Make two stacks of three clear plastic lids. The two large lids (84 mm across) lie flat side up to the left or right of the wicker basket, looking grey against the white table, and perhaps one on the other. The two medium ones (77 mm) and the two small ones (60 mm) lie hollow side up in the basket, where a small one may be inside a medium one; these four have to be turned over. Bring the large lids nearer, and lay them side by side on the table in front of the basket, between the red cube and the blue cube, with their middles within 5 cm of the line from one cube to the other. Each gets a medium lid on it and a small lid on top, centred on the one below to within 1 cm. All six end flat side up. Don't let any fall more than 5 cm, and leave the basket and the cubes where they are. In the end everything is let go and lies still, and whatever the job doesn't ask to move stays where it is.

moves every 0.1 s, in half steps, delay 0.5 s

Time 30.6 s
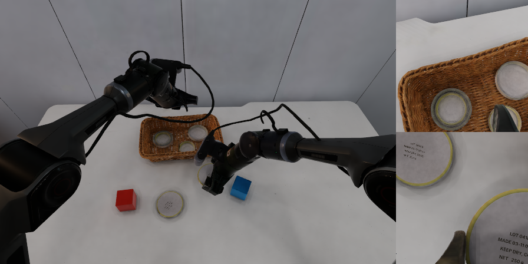C550 R510657329460591515538501592083 L485625376512583554599497483020

R489540487 L540542508500502500500
R492540492 L538540508
R494542494 L538542508500502500500
R494540492 L534542503
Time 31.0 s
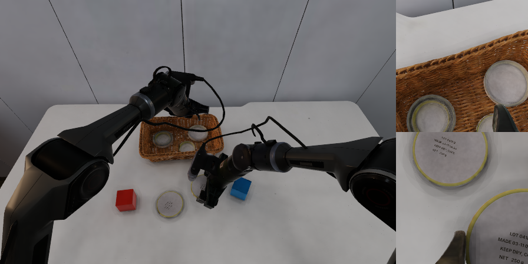C550 R505665323459590512530502595083 L493638378512585551598498481020

R496526492 L526526503
R496520494 L522518501500502498500
R496518494 L520514503
R496518494 L520516503
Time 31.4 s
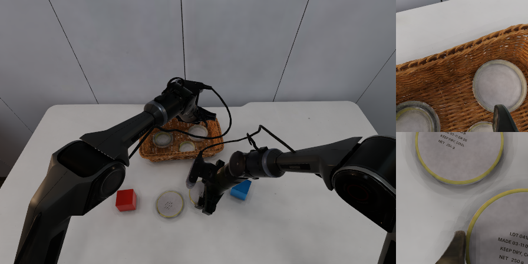C550 R505671322458590511529501596083 L498645379511586550598499480020

R496518494 L522516501
R496518494 L522516501
R498516494 L520512501
R498516494 L520512501502502498500
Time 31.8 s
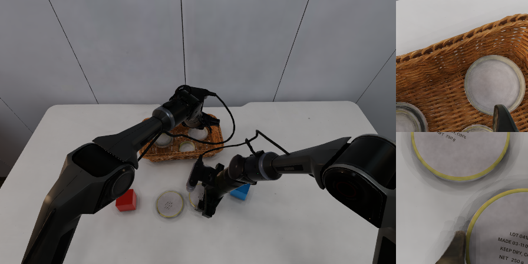C550 R504674322458590512529501596083 L500650379511586549598499479020

R498514494 L518510503
R498512494 L516504503
R498510494 L512500503
R498508494 L510498502
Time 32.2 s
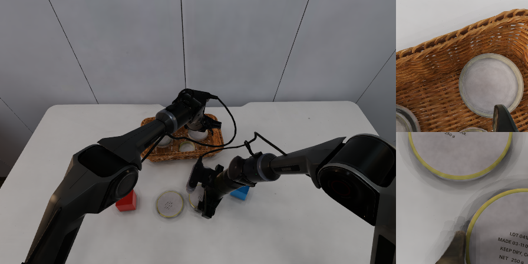C550 R504675322458590512529501596083 L502654379512587549598499479020

R498508494 L510496502
R498506494 L510496502
R498504494 L508498500
R498502496 L506500500
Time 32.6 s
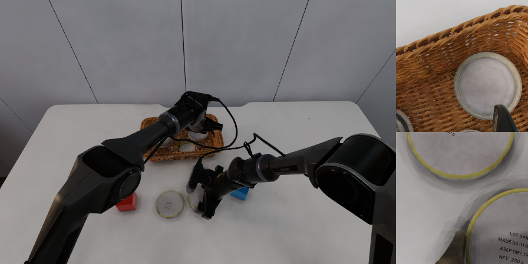C550 R504676322458590512529501596083 L503655379512587549598499478020

hold
hold
hold
hold
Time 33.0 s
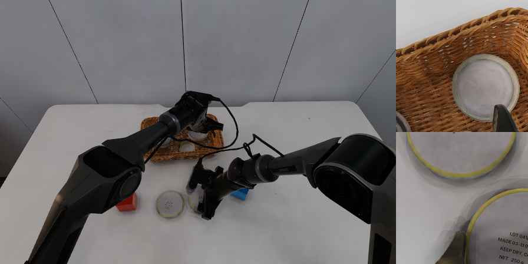C550 R504677322458590511529502596083 L504655379512586549598499478020

hold
L477516513
L457534526
L455538526
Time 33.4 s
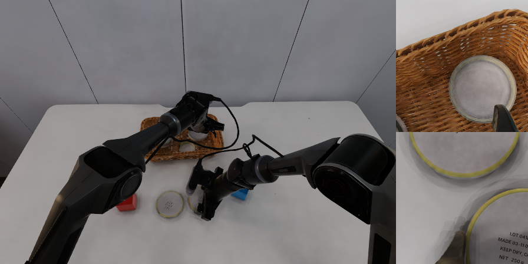C550 R504677321458590511529502596083 L504655379513586550598498478020

L439550531
L441550527
L449546524498500502500
L465546515
L482546505
L492544500
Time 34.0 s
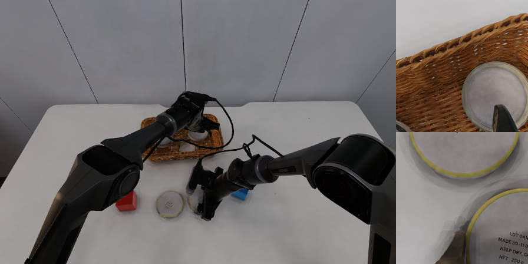C550 R504677321458590511529502596083 L499659384513585551598499478020

L496540496
L496528496
L494524498
L494522498
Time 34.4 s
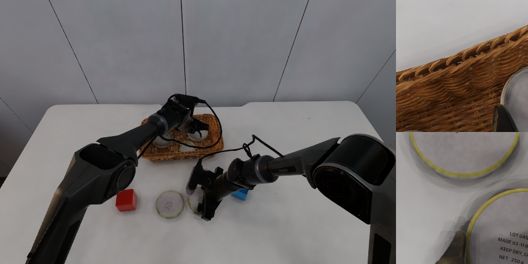C550 R504677321458590511529502596083 L493665387512585551598499479020

L494524498
L494520498
L492520498
L492522498
